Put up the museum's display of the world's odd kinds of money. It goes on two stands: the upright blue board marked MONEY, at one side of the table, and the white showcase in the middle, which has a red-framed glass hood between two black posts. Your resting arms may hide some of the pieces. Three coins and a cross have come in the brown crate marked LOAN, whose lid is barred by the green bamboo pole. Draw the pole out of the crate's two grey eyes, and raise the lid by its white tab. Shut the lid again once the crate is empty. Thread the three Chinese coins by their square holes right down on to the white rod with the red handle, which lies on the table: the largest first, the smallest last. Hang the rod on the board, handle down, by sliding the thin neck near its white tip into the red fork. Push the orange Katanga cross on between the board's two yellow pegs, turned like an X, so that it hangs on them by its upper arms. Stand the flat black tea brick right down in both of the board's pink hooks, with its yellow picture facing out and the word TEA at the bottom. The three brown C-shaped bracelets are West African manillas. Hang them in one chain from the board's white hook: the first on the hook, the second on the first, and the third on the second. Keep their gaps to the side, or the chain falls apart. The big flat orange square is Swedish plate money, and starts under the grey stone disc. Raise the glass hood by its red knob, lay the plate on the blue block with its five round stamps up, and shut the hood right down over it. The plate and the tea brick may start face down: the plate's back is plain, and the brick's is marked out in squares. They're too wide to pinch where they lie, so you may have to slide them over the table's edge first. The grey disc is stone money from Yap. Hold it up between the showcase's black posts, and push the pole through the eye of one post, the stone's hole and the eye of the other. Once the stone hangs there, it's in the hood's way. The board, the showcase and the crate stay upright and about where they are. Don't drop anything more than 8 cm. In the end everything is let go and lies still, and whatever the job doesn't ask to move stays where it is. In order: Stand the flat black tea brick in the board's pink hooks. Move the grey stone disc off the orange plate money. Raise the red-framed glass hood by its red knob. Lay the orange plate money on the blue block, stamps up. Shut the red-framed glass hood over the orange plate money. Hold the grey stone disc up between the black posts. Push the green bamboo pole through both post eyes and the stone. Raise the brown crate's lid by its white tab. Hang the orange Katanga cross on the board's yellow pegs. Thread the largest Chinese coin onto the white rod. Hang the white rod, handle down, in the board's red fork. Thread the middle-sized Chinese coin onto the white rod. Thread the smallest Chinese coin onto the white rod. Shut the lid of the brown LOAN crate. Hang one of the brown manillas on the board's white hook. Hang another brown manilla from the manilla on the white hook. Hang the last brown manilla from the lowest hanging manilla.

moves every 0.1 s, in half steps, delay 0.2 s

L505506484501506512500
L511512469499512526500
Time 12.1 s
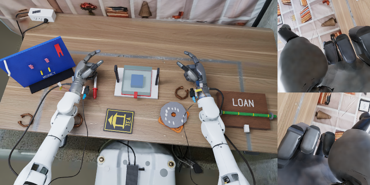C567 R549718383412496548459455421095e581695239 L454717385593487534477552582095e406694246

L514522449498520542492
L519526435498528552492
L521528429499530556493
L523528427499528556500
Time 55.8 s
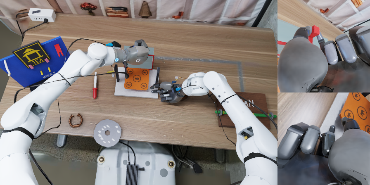C567 R516740355403524503476404513022e594666269 L498708396507535593600500492014e408657290

R516454459543486530500 L492498414478500503500
R522454447547482528500 L492510406476502503500
R521458445547480526500 L492518408478502501500
R525462445549478522500 L492530412478502501500
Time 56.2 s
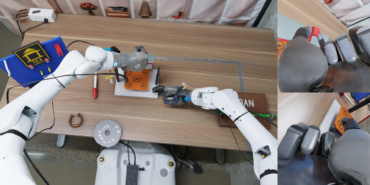C567 R519731349400505497496402482022e605666254 L497708381506549587600500493014e403656287

R527464445549476518500 L492540412476502503500
R532468446549474514500 L492554416474502503500
R534470450550474510500 L492562418474502503500
R538474454550476506500 L493576424472500503500
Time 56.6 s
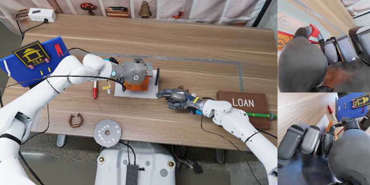C567 R523722337403494478517416449022e611666242 L496714366506562579600500492014e399657284

R538476456550476504500 L493588424472500503500
R540480460552476500500 L493596436472502503500
R538482462552476498500 L491602444472502505500
R536484466554476494500 L492578466480500505500
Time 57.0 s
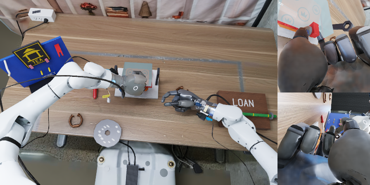C567 R529716327409504458531440426022e611668239 L495727353506574567600499492014e399660282

R535488470554478490500 L491556482486498505500
R535490476553480488500 L492538490492500502500
R535492482553480486500e488512511 L492528492494500502500
R536498488555482481505 L492520496
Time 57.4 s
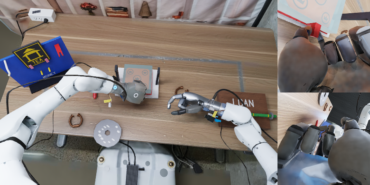C567 R536715318419527448543468416022e608670240 L495737349506581559600499491014e402663282

R536498494555486479505 L492514498
R538504500553486476500 L492508498
R540506506551488472500 L492508498
R547510516551492468500 L492508498
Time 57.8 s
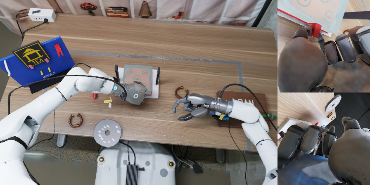C567 R542717314433558454552493415026e608671242 L495739348505581558600499491014e402664283

R553514520548494466500 L494508498
R561518527544500462500 L494506500
R568522533542506458500 L494506500
R578524538534516456500 L496504500
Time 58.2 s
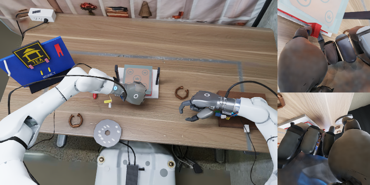C567 R552722317454586475557507418026e610668240 L495739348505581558600500491014e402664283

R582524538528524457500 L496502500
R582526532520532455500
R579526526514536455500e510492411
R575520517508540460500e502502416
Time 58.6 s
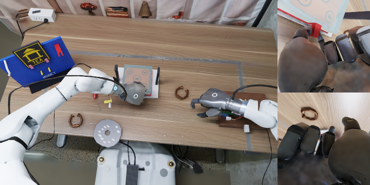C567 R569729326484599499545506411026e613666227 L495739348505581558600500492014e402664283

R571514511506544464500
R570506501503546468500
R566500493501548470500
R552494492501542478505
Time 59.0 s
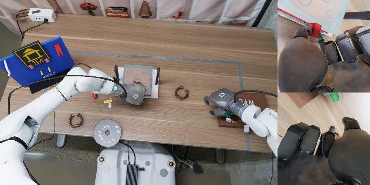C567 R586734329513599503515501401026e614666213 L495739348505581558600500492014e402664283

R534490488501532486505
R516492493500516494500
R502494500
R500494504
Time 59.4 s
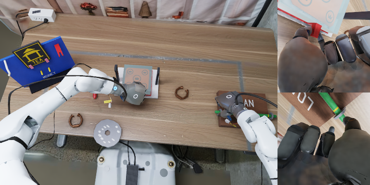C567 R595733327526597497492500400030e611669206 L495740348505581558600500492014e402664283

R500494504
R500494504
R500494504
R500496504
hold
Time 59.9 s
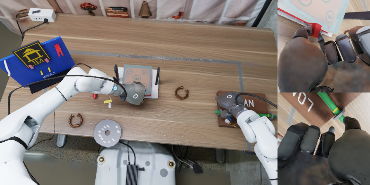C567 R595733327525597497492500400030e611669206 L495740348505582558600500492014e402664283

hold
hold
hold
L500500500500500500523
L500500500500500500523
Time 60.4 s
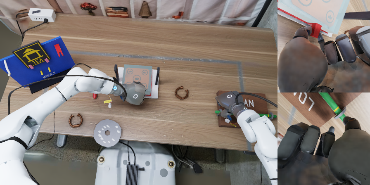C567 R595732327525597498492500400030e611669206 L495740348505582558600500492014e402664283

L504498498500500498510
L510496496
L509484486
L505472478
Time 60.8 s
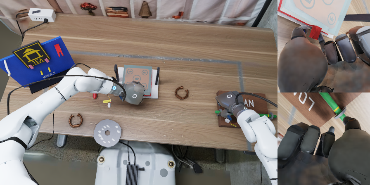C567 R595732327525597498492500400030e611669206 L493740349504581558600501492031e401663282

L503462470496496494500
L502458466492490490500
L507478474483476479500
L509500486474466467500
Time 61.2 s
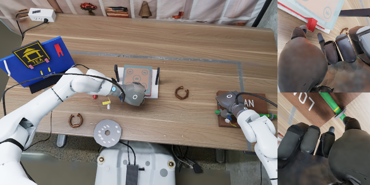C567 R595732327525597498492500400030e611669206 L494733343505583555600496496031e398664279

L503516488468462465500
L499520486466460466500
L501516484466460466500
L499518480466462466500
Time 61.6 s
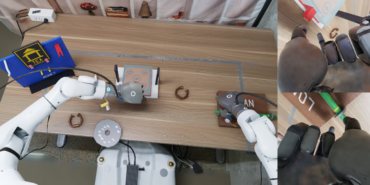C567 R595732327525597498492500400030e611669206 L497731341515590540593474524031e394669271

L495516476466464466500
L493516474464464466500
L491514470464464466500
L490512466464464466500
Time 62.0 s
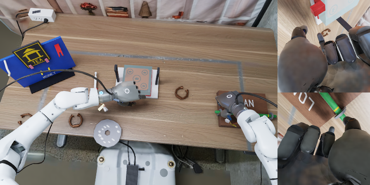C567 R595732327525597498492500400030e611669206 L497732338531592523574461555031e390675260

L486510463462464466500
L486508461462466466500
L482508459462466466500
L480506457462468464500
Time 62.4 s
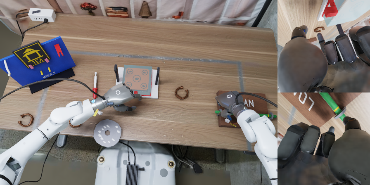C567 R595732327525597498492500400030e611669206 L495731333550586511546463581031e387679247

L476506453462468464500
L472504451462468466500
L470502447460468466500
L469502445460470466500
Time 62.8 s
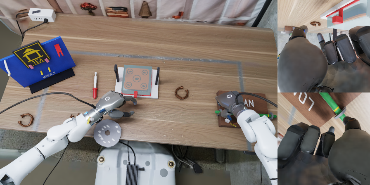C567 R595732327525597498492500400030e611669206 L491730326570571504516478596031e384680234

L467502443460470466500
L465500442460470466500
L463500440460470466505
L461500438458470466505
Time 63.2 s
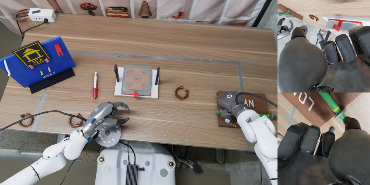C567 R595732327525597498492500400030e611669206 L484728318586552505491505599031e380676221

L461502438458470466500
L461502438458472466500
L461502436458472466500
L459502438458470466500
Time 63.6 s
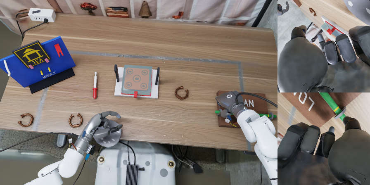C567 R595732327525597498492500400030e611669206 L475727308594530513476538589035e377670210

L459506438458470468500
L461508440458472468500
L461514442456470468500
L461518444457470470500
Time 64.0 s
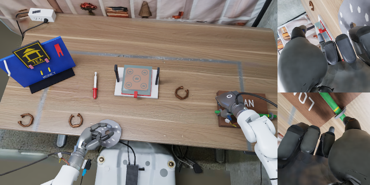C567 R595732327525597498492500400030e611669206 L466727298595512528471568568035e374662203

L461526446457470472500
L462532450455470472500
L464546456455470474500
L464556464455472476500e503484472
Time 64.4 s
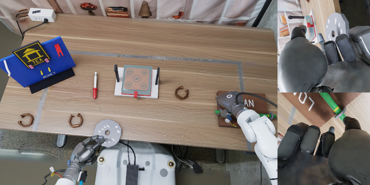C567 R595732327525597498492500400030e611669206 L457733289588505548476591535035e372655198

L469568477455472474500e507500476
L471572489455472474500
L482558503465478478500
L491540514475484483500
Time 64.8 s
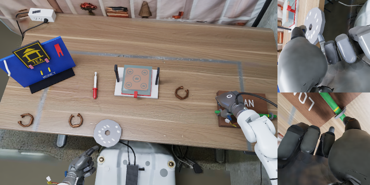C567 R595732327525597498492500400030e611669206 L450747282577508563491600497035e373653195

L497520514490492490500
L498502510
hold
hold
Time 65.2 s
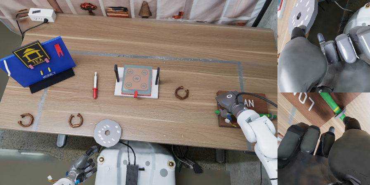C567 R595732327525597498492500400030e611669206 L449752284573509568500599487035e373656196

hold
L517500513
L531500529
L540496538
L540494540
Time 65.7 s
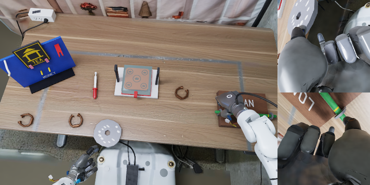C567 R595732327525597498492500400030e611669206 L452753287573510568499599486035e375659196

L529494529502502500496
L521494521
L510496510500500500466
L506496504500500498467
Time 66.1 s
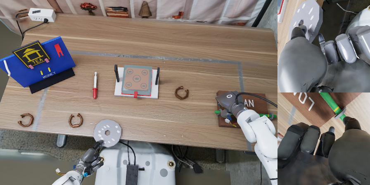C567 R595732327525597498492500400030e611669206 L457753291573510567499599487034e377664197

L504498500500500498492
L502500500500500500492
L502500500500500500492
hold
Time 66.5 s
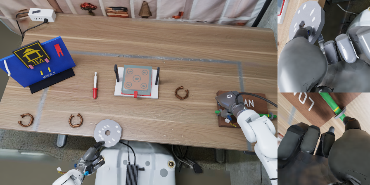C567 R595732327525597498492500400030e611669206 L457753292573510567499599487011e377665198

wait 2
L500478500
L500458500
L500444500
L500440498
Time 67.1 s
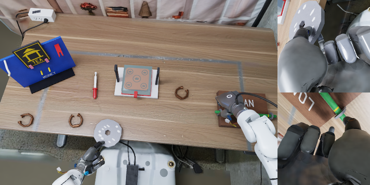C567 R595732327525597498492500400030e611669206 L457749292573510567499599487011e376663198

L500462498
L500488498
hold
hold
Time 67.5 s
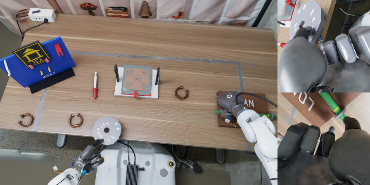C567 R595732327525597498492500400030e611669206 L458741292573509567499599487011e373659199

hold
R498514498 L503496514510506508492
R498528498 L505490530521514513492
R496542496 L510482552531520521492
R496546496 L513476565541526526492
R496538496 L515472571543526528492
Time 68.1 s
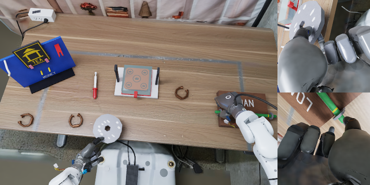C567 R594737327526597498492500400030e611670206 L458739297578508562489599501011e374661201

R500530496 L515474571543526530492
R500514500500500500469 L517472571543526530492
R500506500500500500469 L515472571543524530492
R500500500500500498492 L515470571543524530492
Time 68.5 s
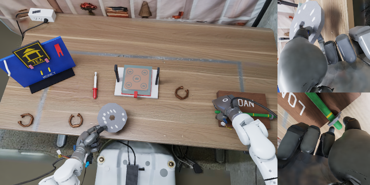C567 R594743327525597498492500400011e610671206 L462733311588509547472589536011e375666207

R500500500500500498492 L517468571544524532492
R500500500500500500492 L515466569544522532492
L515466569544522532492
L517466567542522534492
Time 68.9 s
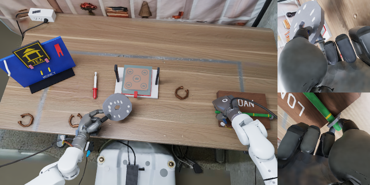C567 R594743327526597498492500400011e610671206 L466727323592517534463565567011e377671214

L517464567542522534492
R480498503 L517462563542522534492
R462498504 L515464561544522534492
R438498505 L515464559542524534492
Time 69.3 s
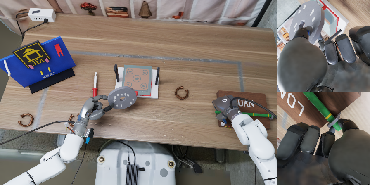C567 R593743327526597497492500400011e609672207 L469721335591532526464532588011e379675222

R428498505 L515464557540524536492
R410498506 L515462555542522536492
R400500509 L514464551542522536492
R392500509 L516470545540524536492
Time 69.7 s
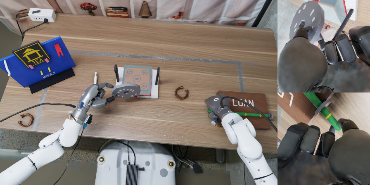C567 R581743328526596497491500400011e607677209 L473716344584549522478496597011e380676232

R392498509 L516472543540524536492
R392498509 L516474541538524538492
R392498509 L518476539538524538492
R392498509 L524476537538526536492
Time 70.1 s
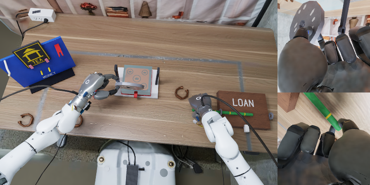C567 R561743329526596497491500400011e600684215 L477713351572566523501466594011e382675242

R392498507 L528478537538526536492
R392498507 L530478535538526536492
R394498507e448532544 L532478535536528536492
R394500507e444528547 L532478533536528536492
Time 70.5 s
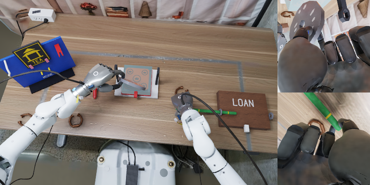C567 R542743331526596498491500400011e590693223 L482711356556577529531447579011e384673253

R396500507 L530476533536528536492
R420472506 L529474529536528536492
R446444502 L529474527536530536492
R476432507 L529474523536530536492
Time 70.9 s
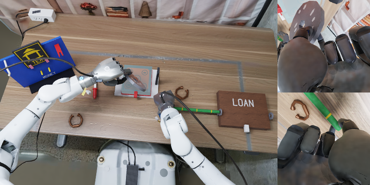C567 R523741332526597497492499400011e580697231 L487711360540583539562444556011e388669265

R488436505 L527472523536530536492
R498464504 L527472521534532536492
R498484506 L527474521534532538492
L527474519534530538492
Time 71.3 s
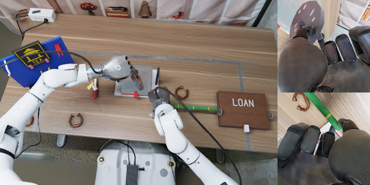C567 R520730333526597498492500400011e577698235 L491710363526582552586456526011e393662275

L529474517534532536492
L527476511527528529492
L520478507521520523492
L512486503511510514492
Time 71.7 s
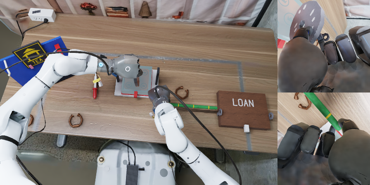C567 R520730333526597498492500400011e577698236 L495707367517574565597478500011e398656284

L508490500502504504492
L504494502
L502496502
L504496500
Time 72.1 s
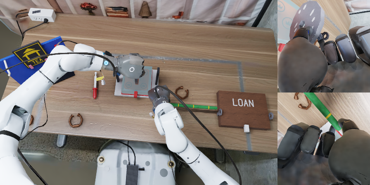C567 R520730333526597498492500400011e577698236 L496706367516572567599484495011e400653287

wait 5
R500488508508496510492
R499476516517490519492
R507460522525488531492
R509448526532486539492
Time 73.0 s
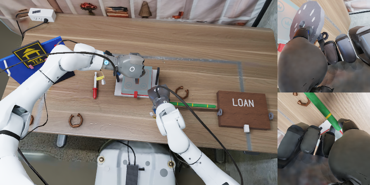C567 R519727335518598505496506400011e581696232 L496705367516572567598484494011e400652287

R517438525534486542492
R521438521532486543492
R529434517530490545492
R535436512528492545492
